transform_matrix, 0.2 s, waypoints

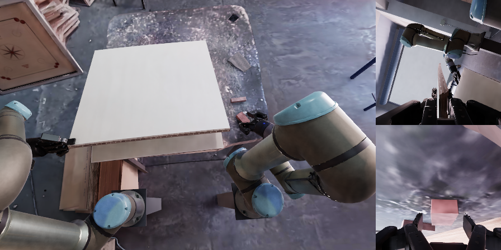R 396 -299 24, 66 43 -62, -54 84 0, 66. L 247 432 248, 6 -100 3, -30 -5 -95, 16. Camera 19 6 1012, 34 -2 -94, -6 -100 0
right matrix: -0.516 -0.545 0.661 0.396 -0.337 0.839 0.428 -0.299 -0.788 -0.001 -0.616 0.024; gripper: 0.066
left matrix: -0.951 -0.304 0.055 0.247 -0.043 -0.047 -0.998 0.432 0.306 -0.952 0.032 0.248; gripper: 0.016

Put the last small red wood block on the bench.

right matrix: -0.515 -0.550 0.657 0.396 -0.342 0.835 0.432 -0.299 -0.786 -0.002 -0.618 0.028
left matrix: -0.953 -0.299 0.055 0.240 -0.043 -0.047 -0.998 0.431 0.301 -0.953 0.032 0.226; gripper: 0.000
